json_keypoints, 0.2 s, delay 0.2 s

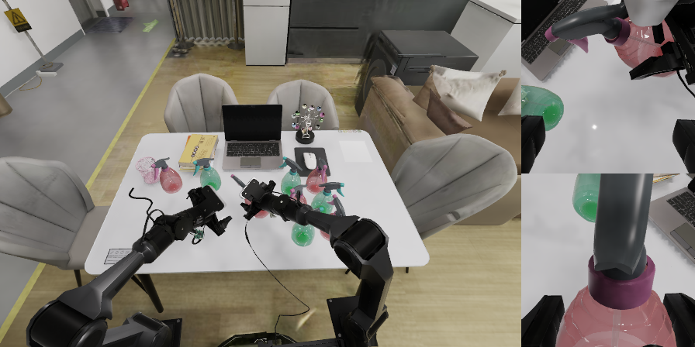R 411 11 129, 64 49 -60, 73 -62 28, 65. L 328 117 200, 68 -39 -62, -71 -57 -42, 89. Camera -115 0 864, 66 -3 -75, -5 -100 0
{"right": {"points": [334.2, -47.7, 200.5, 379.9, 37.1, 117.3, 442.0, -15.7, 140.9]}, "left": {"points": [246.3, 163.6, 274.4, 289.1, 85.8, 177.1, 366.3, 147.8, 222.4]}}

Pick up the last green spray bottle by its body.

{"right": {"points": [356.3, -39.7, 199.9, 441.8, 22.8, 134.9, 470.9, -32.0, 152.5]}, "left": {"points": [284.5, 169.5, 232.3, 352.1, 90.4, 151.1, 411.1, 172.3, 194.9]}}
